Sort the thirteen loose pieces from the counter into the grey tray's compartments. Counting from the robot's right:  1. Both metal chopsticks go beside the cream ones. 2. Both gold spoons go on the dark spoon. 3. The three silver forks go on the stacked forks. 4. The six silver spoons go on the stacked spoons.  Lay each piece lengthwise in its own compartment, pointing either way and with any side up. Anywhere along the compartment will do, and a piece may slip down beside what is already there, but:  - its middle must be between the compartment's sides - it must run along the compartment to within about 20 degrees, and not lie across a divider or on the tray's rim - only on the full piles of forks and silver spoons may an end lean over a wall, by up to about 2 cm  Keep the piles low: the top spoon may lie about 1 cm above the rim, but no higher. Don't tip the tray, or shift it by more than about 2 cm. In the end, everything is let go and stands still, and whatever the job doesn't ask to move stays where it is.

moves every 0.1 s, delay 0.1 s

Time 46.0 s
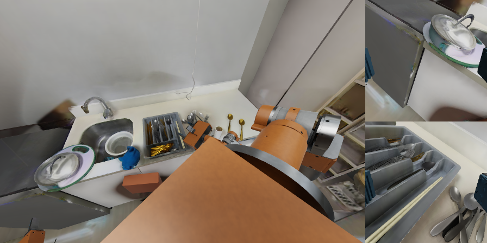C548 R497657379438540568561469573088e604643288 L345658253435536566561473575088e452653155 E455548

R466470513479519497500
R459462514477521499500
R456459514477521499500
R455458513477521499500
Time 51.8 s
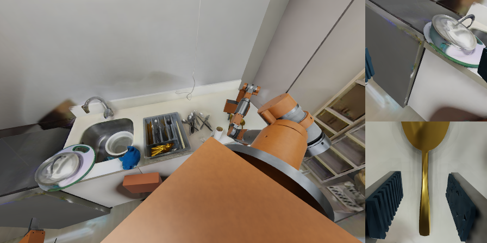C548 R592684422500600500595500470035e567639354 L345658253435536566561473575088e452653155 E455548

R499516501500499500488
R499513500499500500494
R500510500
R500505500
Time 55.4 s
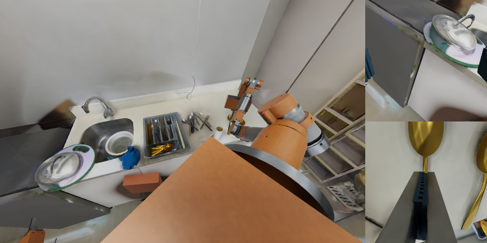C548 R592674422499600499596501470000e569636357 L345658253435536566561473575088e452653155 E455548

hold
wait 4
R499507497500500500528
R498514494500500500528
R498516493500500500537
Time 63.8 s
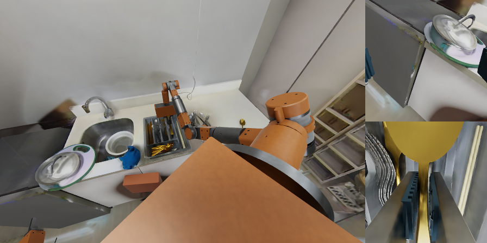C548 R470675408500600500596500526009e509626345 L345658253435536566561473575088e452653155 E455548

hold
R501506500
R502511501
R503516501
R503519501
R501515500
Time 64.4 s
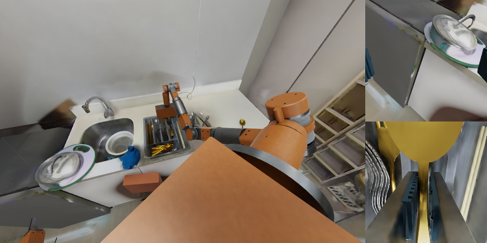C548 R471680409499600500596501526009e510628345 L345658253435536566561473575088e452653155 E455548

R500510499
R500505499500499499514
R501501500500499499507
hold
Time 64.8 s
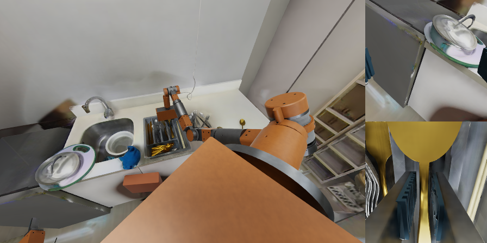C548 R471684408500600499596500527015e511629344 L345658253435536566561473575088e452653155 E455548

hold
hold
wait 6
R500488499
R500477500500501500500
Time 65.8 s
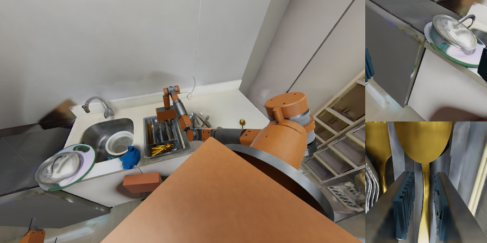C548 R471683408500600499596500527016e510628345 L345658253435536566561473575088e452653155 E455548

R507460501500503501500
R515447501500504501500
R537466502501506500500
R556490502501507500500
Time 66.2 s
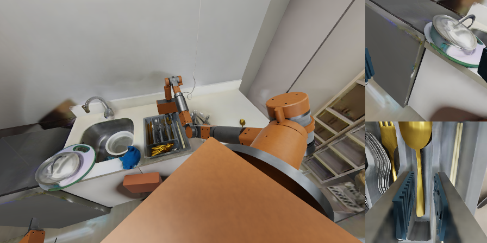C548 R476666408499600499597501522016e511627347 L345658253435536566561473575088e452653155 E455548

R564500501500507500500
R565503500500507500500
R565504501501507500500
R565504501500507499500
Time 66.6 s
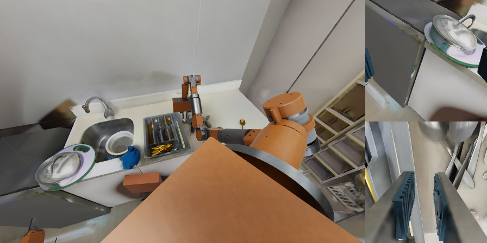C548 R503665409499600500599501512016e525634348 L345658253435536566561473575088e452653155 E455548

R565504500500508499500
R565504500500507500500
R565503500500507500500
R566503500500508499500
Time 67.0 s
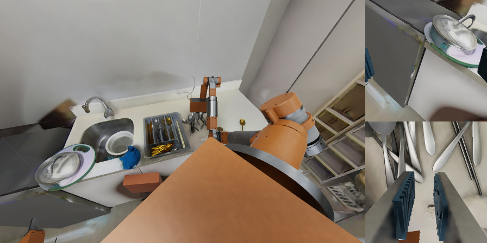C548 R531667409499600499600501502016e542640348 L345658253435536566561473575088e452653155 E455548

R565503500500507499505
R565503500500507500505
R565504499500508500509
R565503500500508499507
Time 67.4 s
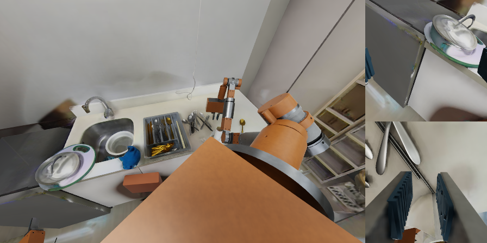C548 R559668409499600499600501491022e560642348 L345658253435536566561473575088e452653155 E455548

R565503499500507499509
R565503499500507500506
R565503499500508500508
R565502499500508500506
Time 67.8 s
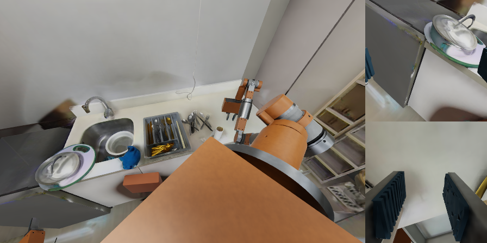C548 R586670409499600500598501480034e576642347 L345658253435536566561473575088e452653155 E455548

R559510499499507500508
R554517500500507500506
R532521499500505500500
R510524498
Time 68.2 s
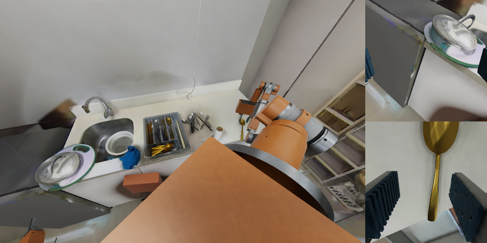C548 R610675409499600500595501470044e588640345 L345658253435536566561473575088e452653155 E455548

R502520499
R500514499
R499507499
hold
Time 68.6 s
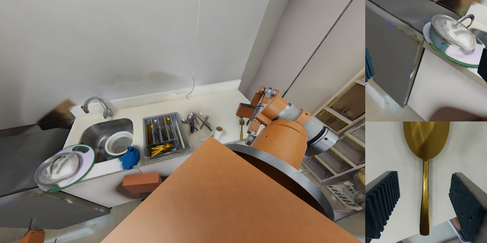C548 R612682409499600500595501469044e588641343 L345658253435536566561473575088e452653155 E455548

hold
hold
R500503499500500500493
R500508498500500500493
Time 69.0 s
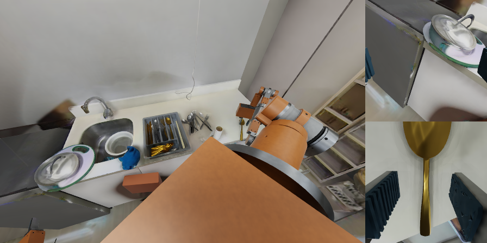C548 R612683409499600500595501469042e588641342 L345658253435536566561473575088e452653155 E455548

R499513496500499500483
R498516495500498500486
R499515496500499500493
R499514498
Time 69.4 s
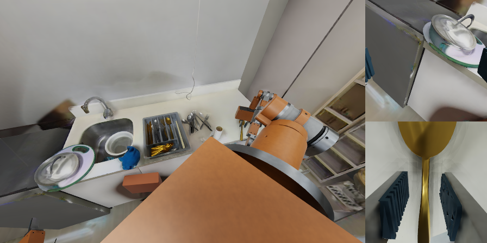C548 R611688407500600500596500471027e587643339 L345658253435536566561473575088e452653155 E455548

R499511499
R500507499
R500503500499500500475
R500501500499500500475
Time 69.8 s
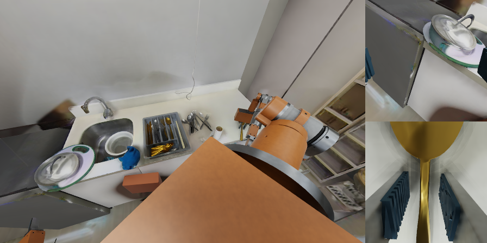C548 R611693407499600500596501471021e586644338 L345658253435536566561473575088e452653155 E455548

R500500500500500500485
R500500500500500500492
R500500500500500500492
R500499500500500500492
R500489500
R500479500
